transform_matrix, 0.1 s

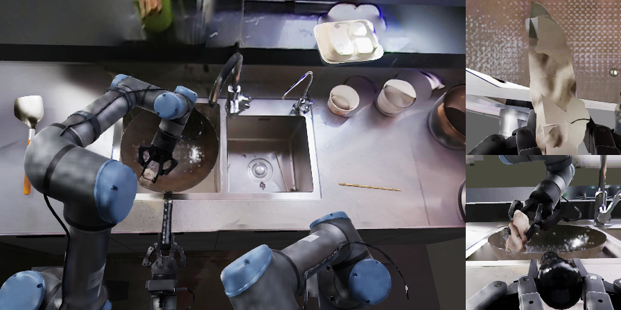R 158 117 259, 100 0 0, 0 -100 0, 36. L 358 181 255, -74 42 -53, -37 -90 -22, 41. Camera 0 0 1396, 36 -9 -93, -4 -100 8
right matrix: -0.005 -0.004 1.000 0.158 0.000 -1.000 -0.004 0.117 1.000 0.000 0.005 0.259; gripper: 0.036
left matrix: 0.569 -0.368 -0.736 0.358 -0.036 -0.905 0.425 0.181 -0.822 -0.215 -0.528 0.255; gripper: 0.041

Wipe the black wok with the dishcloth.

right matrix: -0.004 -0.005 1.000 0.158 0.000 -1.000 -0.005 0.117 1.000 0.000 0.004 0.259; gripper: 0.000
left matrix: 0.592 -0.344 -0.729 0.360 -0.011 -0.908 0.419 0.183 -0.806 -0.240 -0.541 0.254; gripper: 0.002
